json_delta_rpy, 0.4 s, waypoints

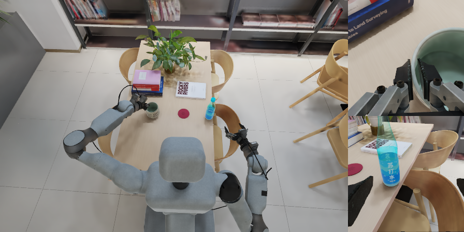R 419 -325 166, 92 28 -27, 28 -96 -2, 100. L 623 253 70, 57 -30 -76, -50 -87 -4, 9. Camera -186 9 1271, 51 3 -86, 4 -100 -2

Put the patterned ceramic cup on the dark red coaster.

{"left": {"position": {"x": 0.7, "y": -25.9, "z": 25.1}, "rotation": {"roll": 0.1, "pitch": 0.0, "yaw": 0.3}, "grip": 0.00}}
